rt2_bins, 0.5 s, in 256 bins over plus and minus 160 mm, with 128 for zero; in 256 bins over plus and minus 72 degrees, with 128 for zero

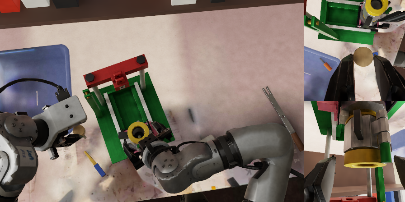R 248 35 128, 59 33 -73, -49 87 0, 71. L 249 162 225, 16 -45 -88, -93 -38 3, 23. Camera 107 22 899, 27 -3 -96, -9 -100 0

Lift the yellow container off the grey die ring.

0 129 129 127 128 128 128 24 128 128 128 128 128 128 255
